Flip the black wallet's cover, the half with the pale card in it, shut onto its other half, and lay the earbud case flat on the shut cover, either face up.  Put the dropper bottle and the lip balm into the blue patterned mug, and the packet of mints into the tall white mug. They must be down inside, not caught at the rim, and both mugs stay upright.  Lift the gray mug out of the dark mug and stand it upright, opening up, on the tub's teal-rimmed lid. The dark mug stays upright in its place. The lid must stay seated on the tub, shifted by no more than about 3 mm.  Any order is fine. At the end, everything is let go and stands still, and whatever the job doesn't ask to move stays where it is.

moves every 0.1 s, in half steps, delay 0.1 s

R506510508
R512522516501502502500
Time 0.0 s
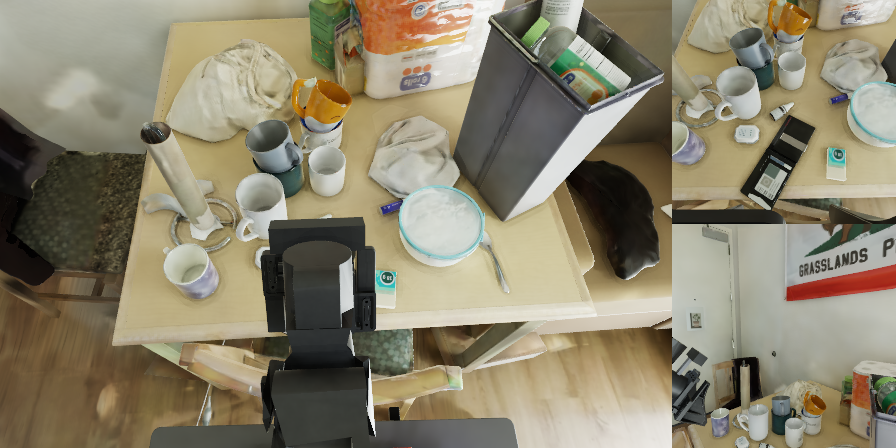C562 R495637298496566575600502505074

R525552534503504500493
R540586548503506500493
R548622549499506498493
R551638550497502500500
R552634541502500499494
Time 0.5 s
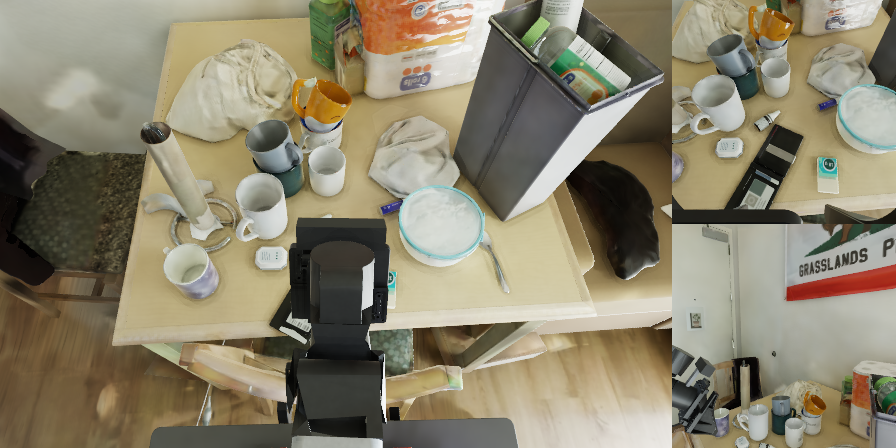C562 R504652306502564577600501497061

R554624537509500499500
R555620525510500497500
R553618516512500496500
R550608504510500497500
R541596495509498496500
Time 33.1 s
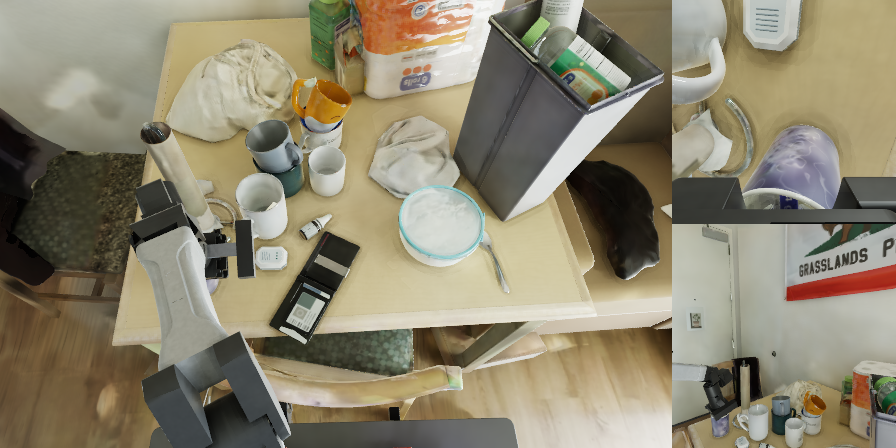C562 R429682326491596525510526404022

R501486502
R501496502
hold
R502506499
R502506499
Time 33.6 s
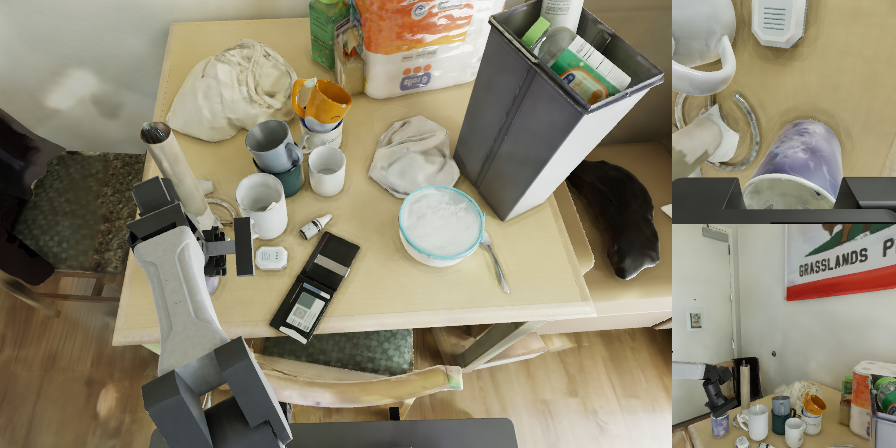C562 R429680326491596527510527404022

R502506499
R502506499
R502506499
R502506499
R502506499
R502504499
R502504499
R502504499
R502504499
R502504499
R502504499
R502504499
R502504499
R502504499
R502504499
R502504499
R502494499
R502486499
R502462499
R501436502
R499408506
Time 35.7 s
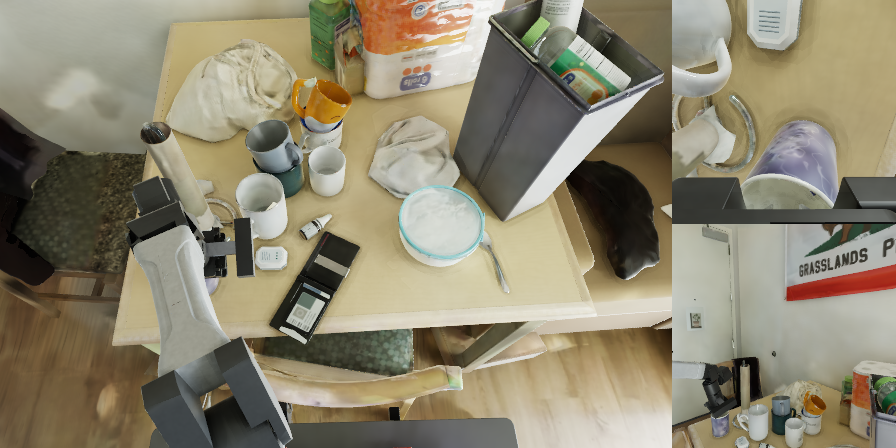C562 R429677325491596525510526404022

R502400506
R550426498497494490506
R599460490491488477506
R645494482484482467508
R666498476484476465505
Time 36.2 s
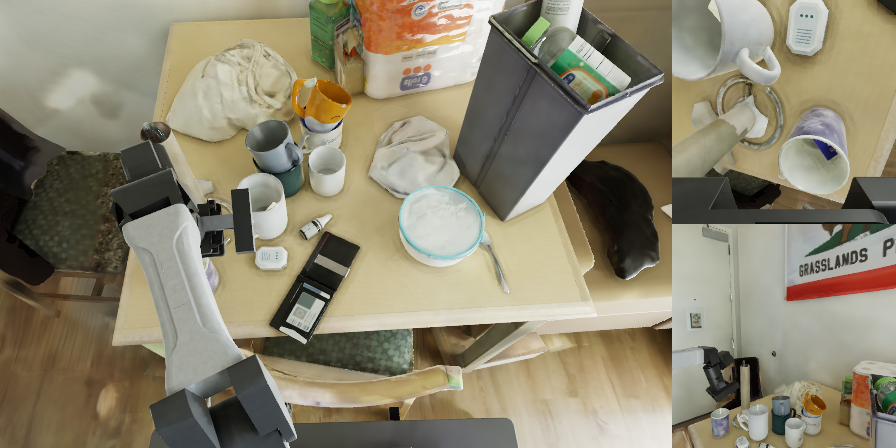C562 R438663327493596525514526404029

R667490478490470465508
R661482473493464466505
R652486489497458465508
R646492511501454464500
R628512548509454464500
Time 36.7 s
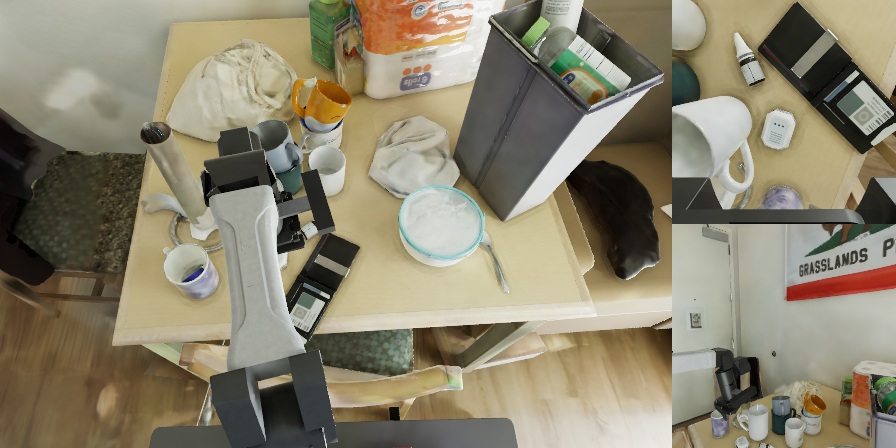C562 R469665327507598519533515407042

R613526578514456465500
R592548611521458468500
R580568627522462469500
R570570620522468469500
R565556611524472472500
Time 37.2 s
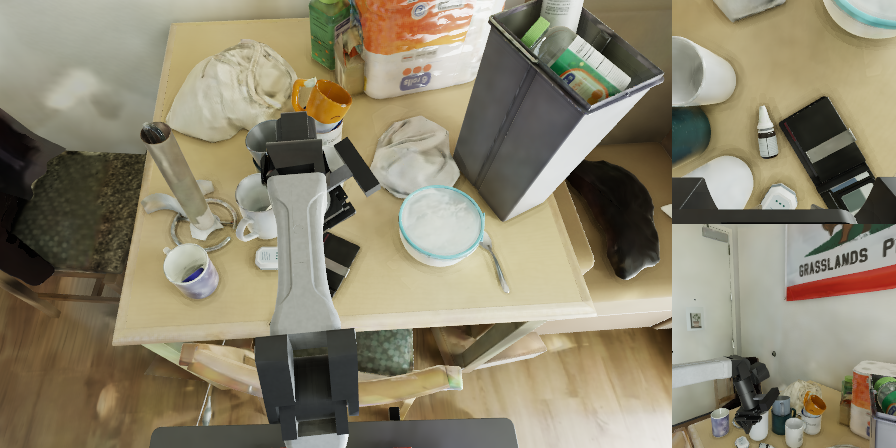C562 R487674343517594528555515418042

R552532586521478478500
R542514571519484482500
R529500553517490485500
R517500534512494489500
R512502523507498493500
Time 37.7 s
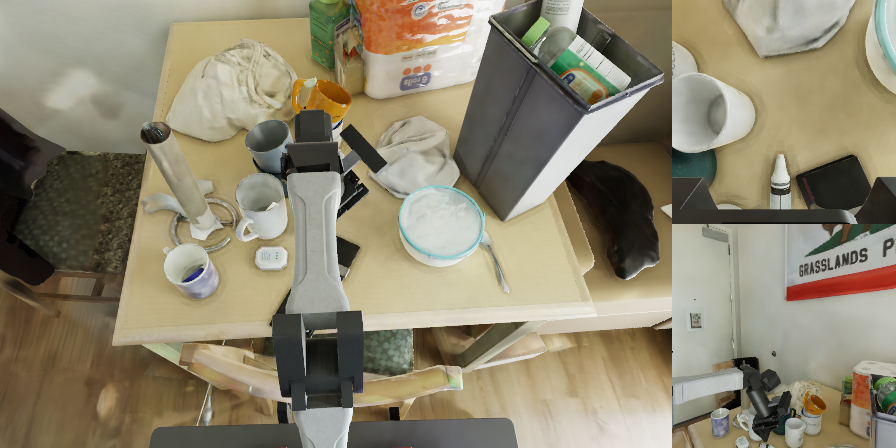C562 R493679352521591537564516425042

R511504519505500494500
R510504517505500494500
R509506516504500495500
R508508514
R507506513
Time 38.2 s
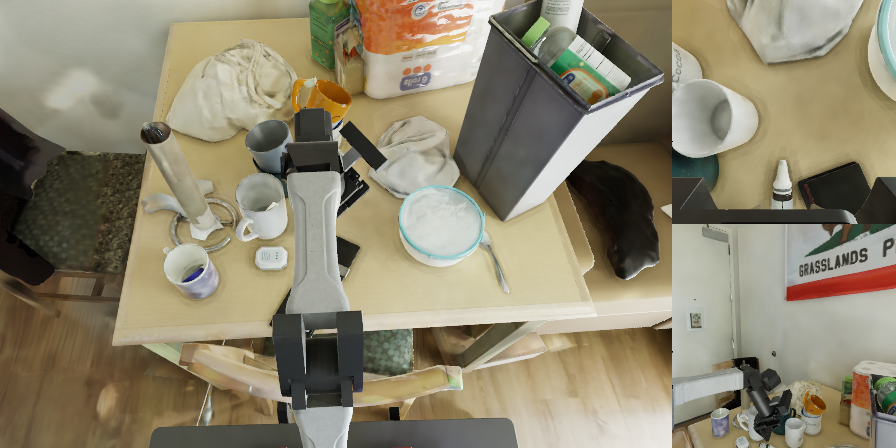C562 R494679354523589539565516425042

R505502506
R504498505
R501496502
hold
hold
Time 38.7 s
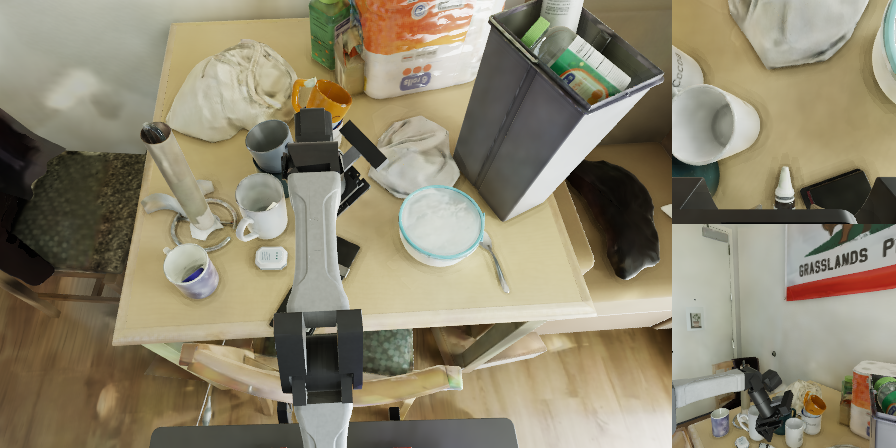C562 R495680354523589539565516425042

hold
R499516513503500500495
R500536524506500501495
R499552530506500501495
R498562528
R498556514
R497552507
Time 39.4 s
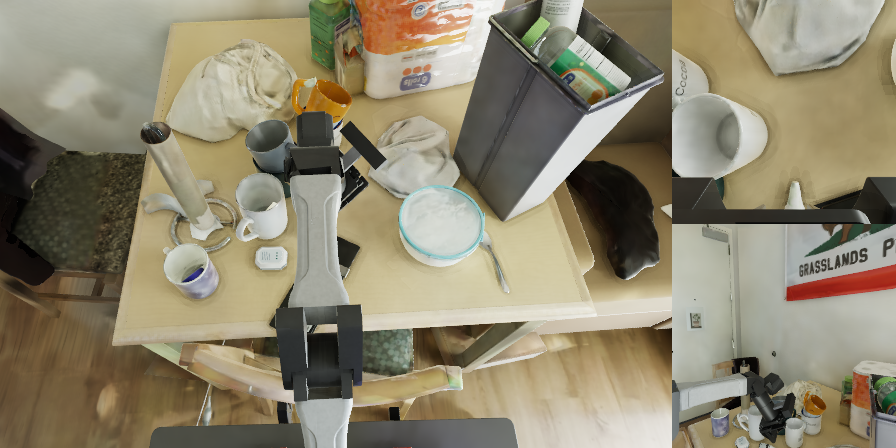C562 R495687359523588541564518426035

R497538507
R497534507
R497536500
R497540492493500500500
R497542490493500500500
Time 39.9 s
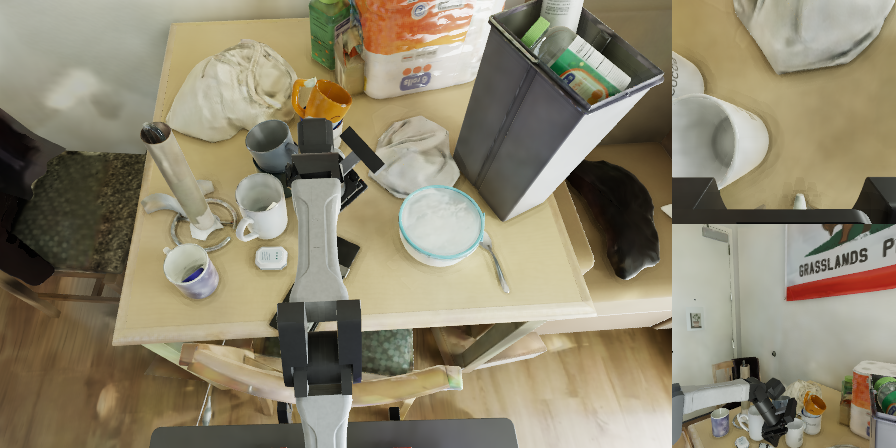C562 R495689361523587543564520426035

R499544488493500500500
R499542486493500500500
R498538484490500500500
R499530486493500500500
R499522488493500500500
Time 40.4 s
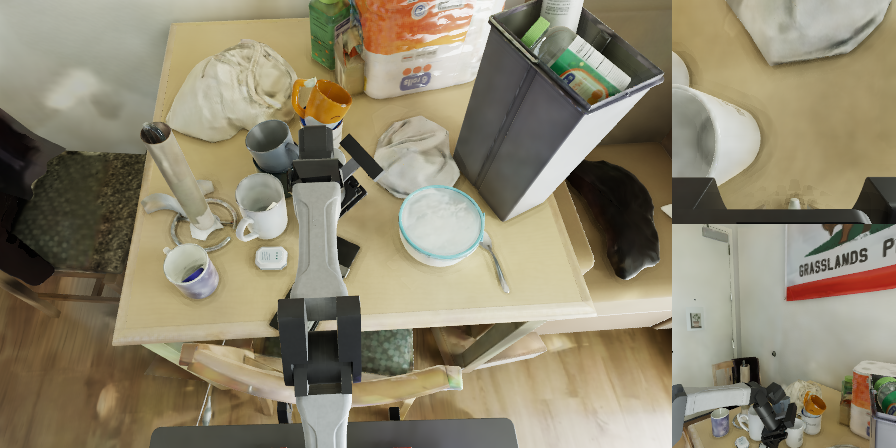C562 R495694360523588541564518426035

R499520488
R499520488
R499518488
R499516488
R497514490
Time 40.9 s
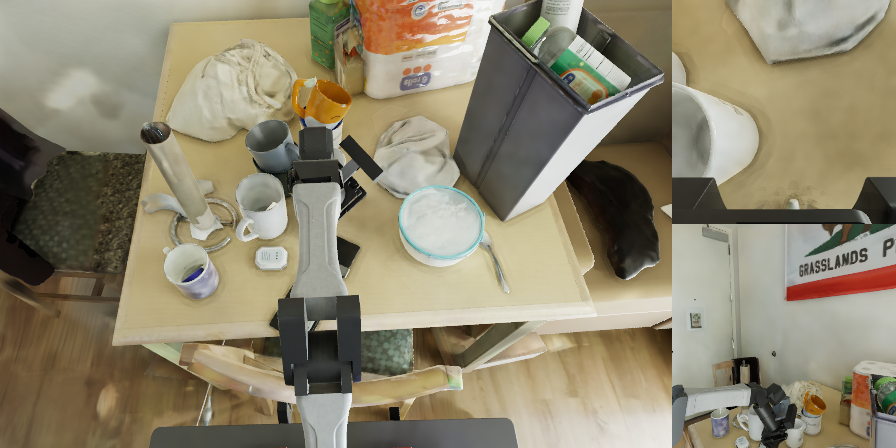C562 R495694360523588541564518426035

R497514490
R497514490
R499508491
R499506491
R499504491
R498504494
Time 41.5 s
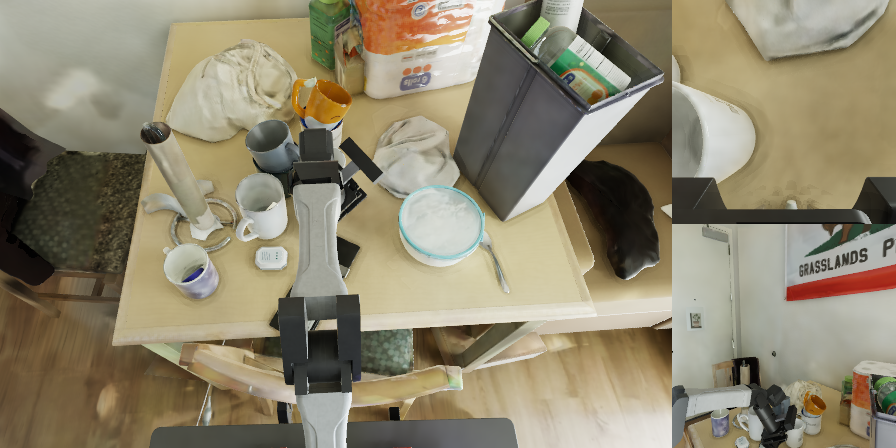C562 R495696359523589539564516425035

R498502494
hold
hold
R498494501
R498494501
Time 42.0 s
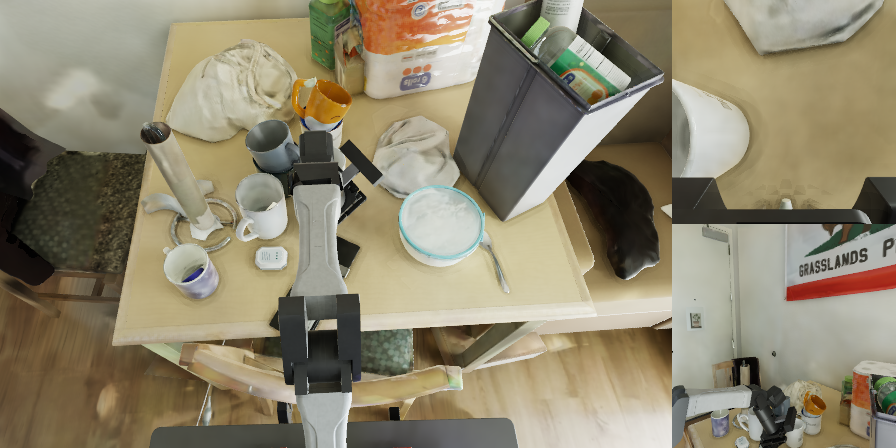C562 R495697358523589538564515425035

R498494501503500500472
R498494501503500500472
R495482506505500504486
R490472507506498505494
R490444500506498505494
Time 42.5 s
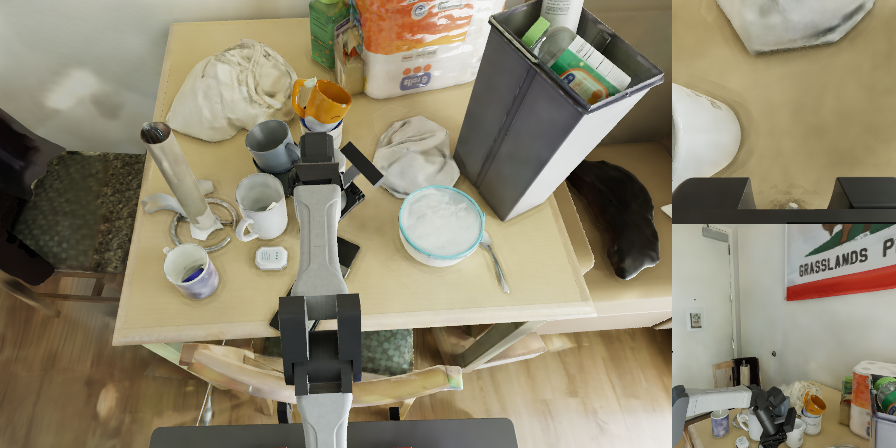C562 R496697357525590537564513425015

R490418493506498505494
R479384488512492503490
R469348485520486503490
R455314486534474500490
R440294492550464498490
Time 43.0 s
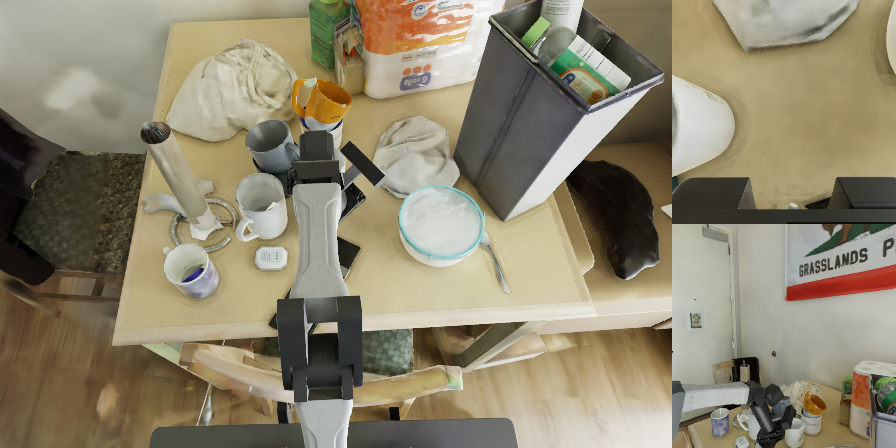C562 R495686350525590537568511428015

R430296489561456495490
R426304494570454494490
R435322482573454494490
R443336472573456494490
R444354459573454492490
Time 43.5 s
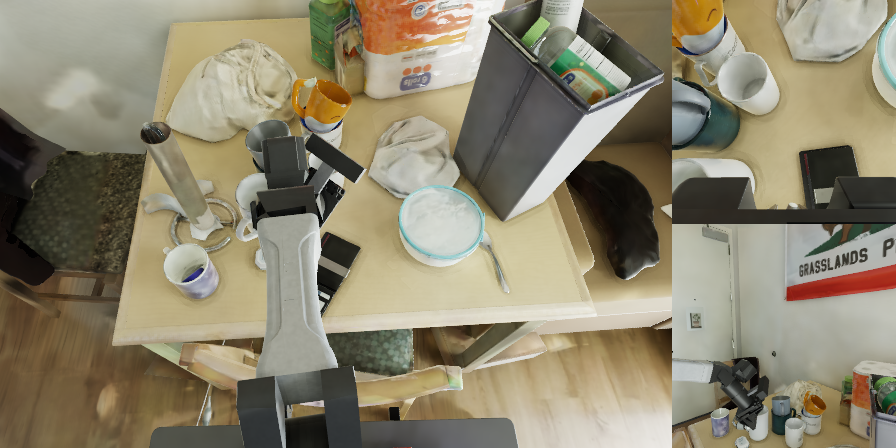C562 R486664336517576563585522451015

R438362456575454488490
R426382455575450485490
R418396455574450483490
R411414458573450482490
R406426459571452478490
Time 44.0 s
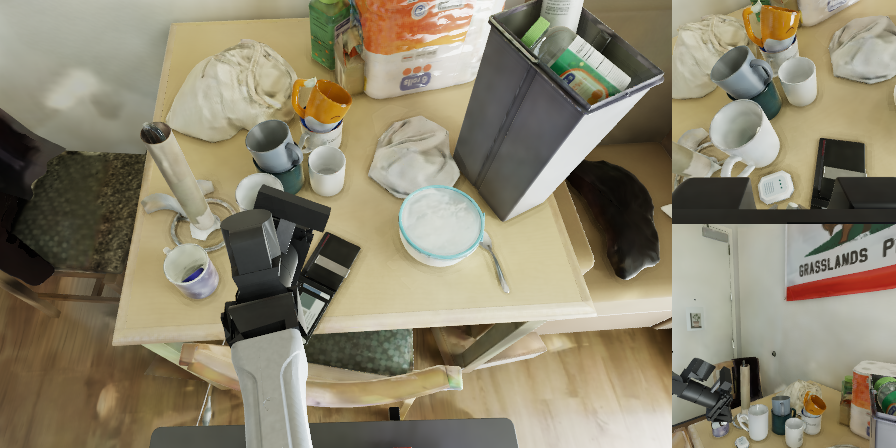C562 R475659320503556583596521483015

R399434462568452478490
R394436463568454478490
R405434468566462482490
R417432471561468485490
R443422487554480493490
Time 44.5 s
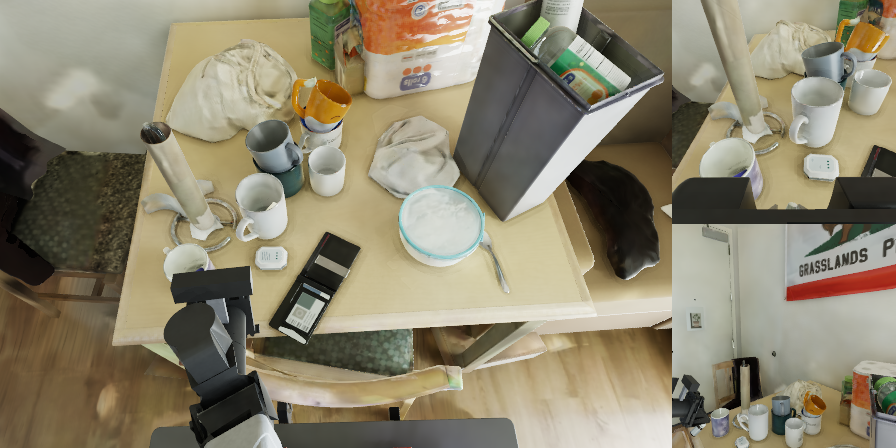C562 R455665307480538590598504520015

R462416495547488500490
R480414507539496506490
R491422511530500508490
R495428511524500510490
R494434509521500509490
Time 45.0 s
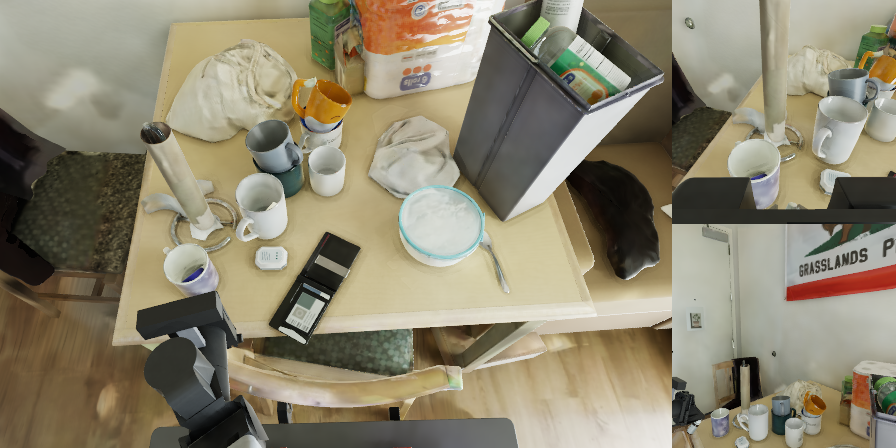C562 R451662305476528593597497526015

R495438506520500510490
R495438506520500510490
R494446505517500510490
R495466504512500506490
R496488501
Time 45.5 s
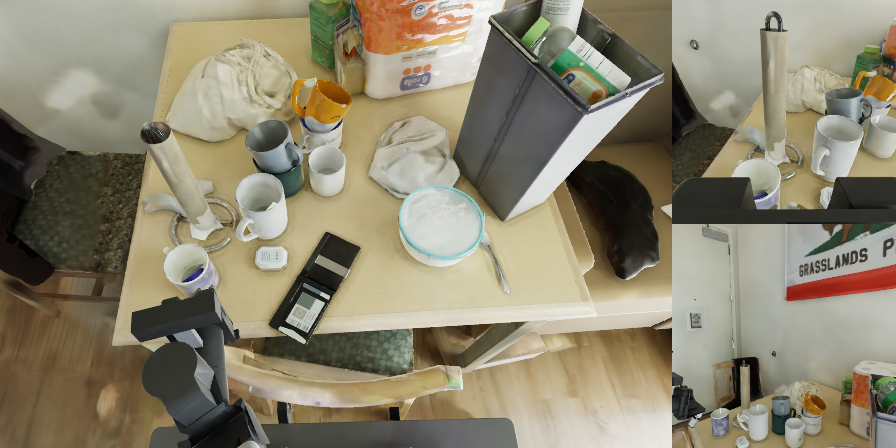C562 R450654306475519595597500526015

hold
R500506500
R500506500
R500506500
R500506500
R500506500
R500506500
R500506500
R500504500
R500504500
R500504500
R500506500
R500504500
R500504500
R500504500
R500504500
R483504525
R468502551501500502490
R468494551
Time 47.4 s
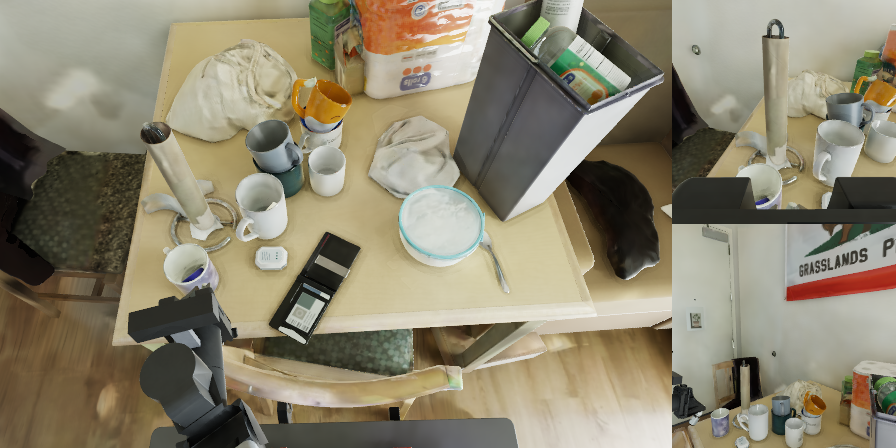C562 R449658308475522595597498526015

R461476563509500506490
R456460572511500509490
R461458563511498509490
R461464565510498507490
R459470569510498507490
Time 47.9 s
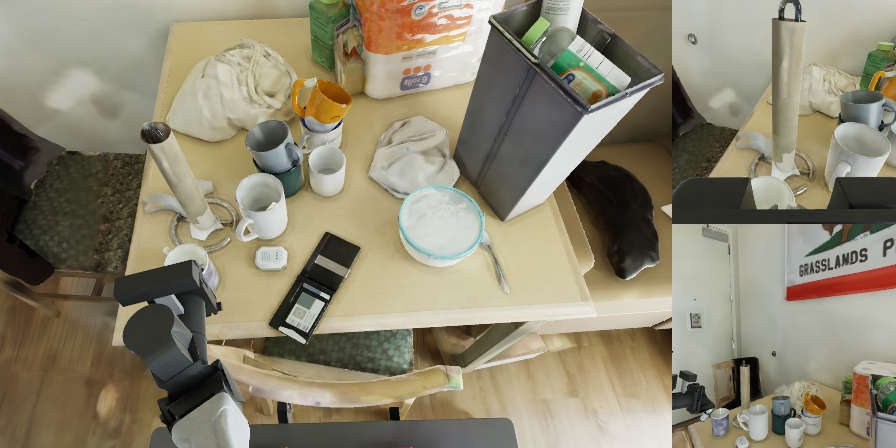C562 R441659319476522594597498526015

R463474561509498506490
R462474564510498507490
R462472570513498508490
R464488566514498509490
R475506548514498509490
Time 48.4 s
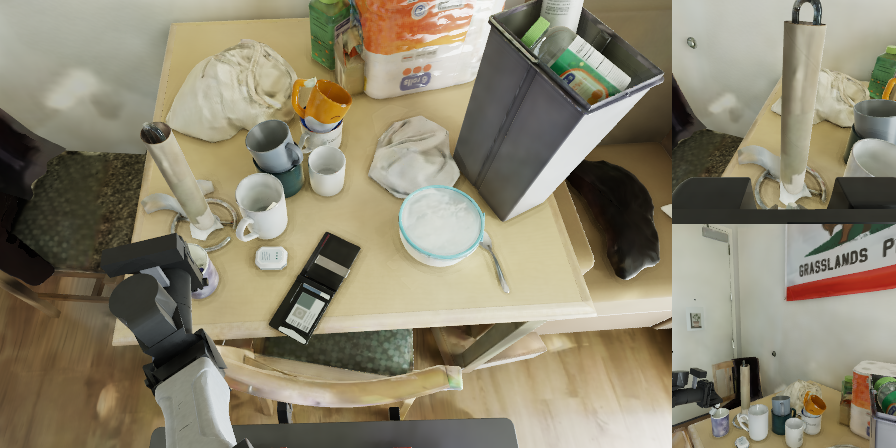C562 R434660329476520595597498525015

R489522523510498507490
R493526515510498507490
R497512510509498506490
R498518504506498505490
R498520501505498504490
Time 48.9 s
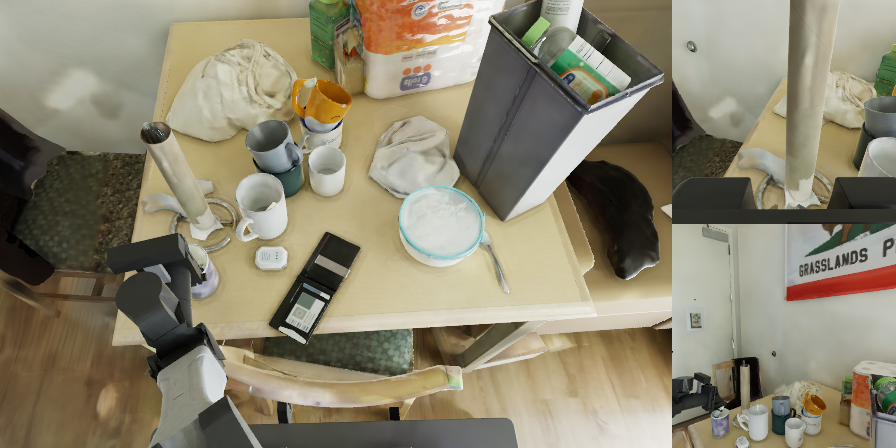C562 R433666332475517595597500525015

R497520500505498504490
R498524497
R499520498501498502490
R500516500
R500516500
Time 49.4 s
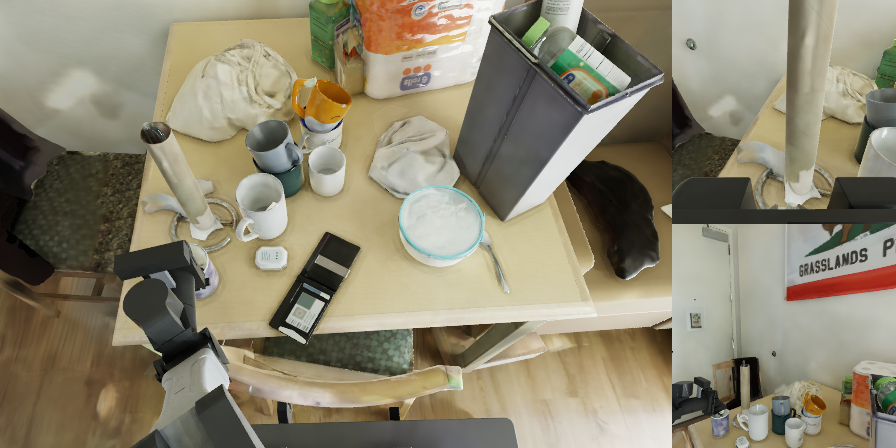C562 R433670331475517595597500525015

R500518497500498500490
R500522497
R500516497
R499512498
R499508498
